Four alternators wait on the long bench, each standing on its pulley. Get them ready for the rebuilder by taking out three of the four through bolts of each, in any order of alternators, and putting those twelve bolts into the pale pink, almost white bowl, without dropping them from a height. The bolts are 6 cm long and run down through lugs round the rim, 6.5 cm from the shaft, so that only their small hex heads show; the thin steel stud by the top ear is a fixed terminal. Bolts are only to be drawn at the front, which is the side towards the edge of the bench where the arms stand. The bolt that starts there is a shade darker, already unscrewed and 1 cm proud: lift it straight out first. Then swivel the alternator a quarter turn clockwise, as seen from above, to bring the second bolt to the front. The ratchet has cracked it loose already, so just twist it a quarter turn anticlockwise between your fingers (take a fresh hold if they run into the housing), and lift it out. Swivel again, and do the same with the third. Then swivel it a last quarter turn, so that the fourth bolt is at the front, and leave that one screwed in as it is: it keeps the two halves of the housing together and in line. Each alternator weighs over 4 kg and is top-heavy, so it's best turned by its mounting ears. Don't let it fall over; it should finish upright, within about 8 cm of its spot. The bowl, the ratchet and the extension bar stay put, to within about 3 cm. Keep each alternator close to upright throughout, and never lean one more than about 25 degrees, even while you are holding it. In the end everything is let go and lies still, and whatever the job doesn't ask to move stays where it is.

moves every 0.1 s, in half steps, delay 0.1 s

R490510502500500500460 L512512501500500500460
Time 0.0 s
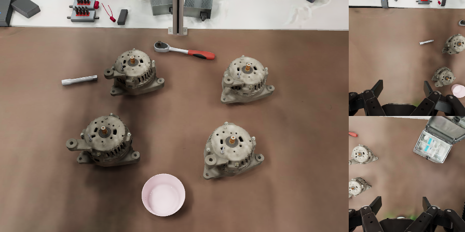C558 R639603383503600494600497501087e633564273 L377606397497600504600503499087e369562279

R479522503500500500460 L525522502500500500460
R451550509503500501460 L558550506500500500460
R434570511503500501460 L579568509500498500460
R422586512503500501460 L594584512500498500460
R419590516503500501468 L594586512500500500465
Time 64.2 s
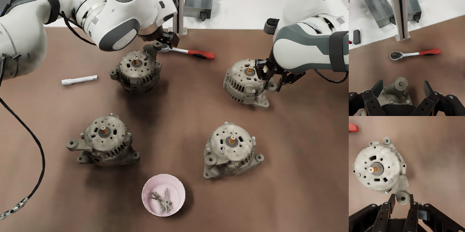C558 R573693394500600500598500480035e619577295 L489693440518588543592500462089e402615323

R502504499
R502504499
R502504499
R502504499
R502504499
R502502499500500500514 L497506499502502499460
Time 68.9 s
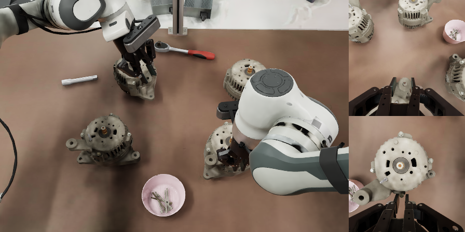C558 R542699333500600499600500509016e614564269 L482692402538588472439501420036e378618331

L496512497
L496512497
L496512497
L496512497
L496512497
L496512497
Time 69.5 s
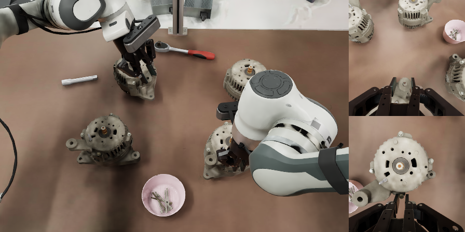C558 R542700333500600500600500509016e614564269 L482692402538588472439501420036e378618331

L496512497
L496512497
L496512497
R500500500500500500483 L499504498500500500514
R500500500500500500483 L500498500500502500513
R500500500500500500486 L499488498500500500513
R500500500500500500491 L500476500500498500507
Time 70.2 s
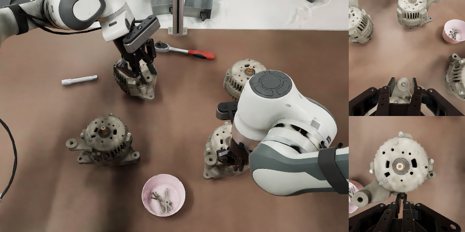C558 R542700333500600500600500509009e614564268 L482690402538588472439501421049e374613329

R500480500500500500491 L488474479504478505500
R500462500500500500491 L476478458504460509500
R501430497 L462488432508444512500
R500452496 L468496451504462509500
R500446496 L473496446507456510500
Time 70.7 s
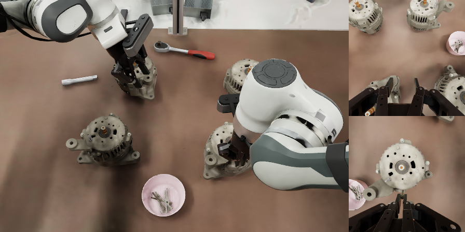C558 R541689333501600501600499509009e616562262 L476686392538591487466501406049e366597322

R480428490505488502491 L469496437502434514500
R459388484512476503491 L452498412507424519500
R417410459522460505491 L447498410500424520500
R388456453528446509491 L457498421498426519500
R376518456531442514491 L457502421494426516500
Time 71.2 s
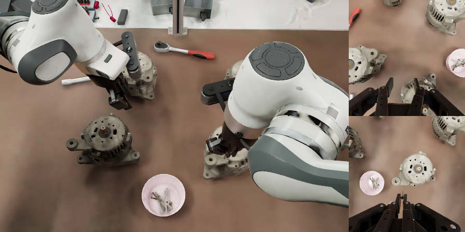C558 R524670327494599516593500538009e617561254 L466685373524597507531499405049e367573300

R385546461530442517491 L457502421494426516500
R404586470523452516491 L456504419492426515500
R417608474516462515491 L458504418488426512500
R443624487512474512491 L459504422487430510500
R457628493509482509491 L459506426488434508500
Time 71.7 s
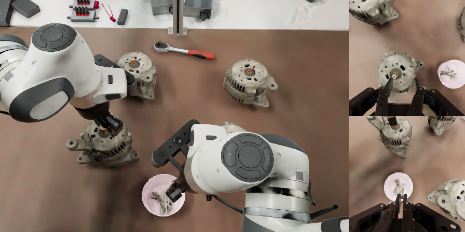C558 R500696317471592527568500573009e605567268 L453686349504600506588500453049e379561273

R477610498507490506491 L468506440489446505500
R482594500504494505491 L473508451490456502500
R494552505 L486508471494472501500
R495532503 L492508484498484501500
R496510502 L497504495500492500500
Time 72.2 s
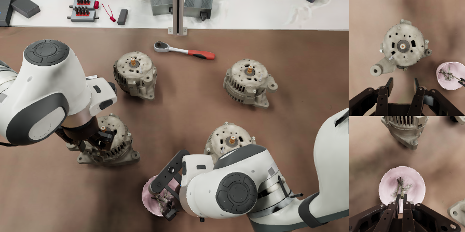C558 R497714317468591528565500576009e594576279 L448688340500600500598500481049e384560261

hold
L502498504
hold
hold
hold
hold
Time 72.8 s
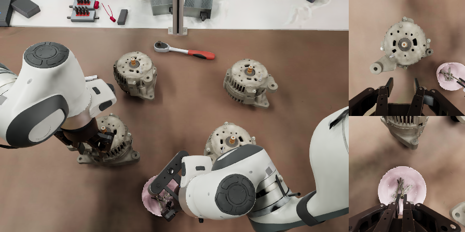C558 R497715317468590528565500576009e593577279 L448689340500600500598500482049e384560261

hold
hold
R500498500500500500540 L501504502500500500468
R500498500500500500540 L502510504500500500468
R500482500500500500540 L502524508500498500471
R502466499499500498540 L503534512500498500481
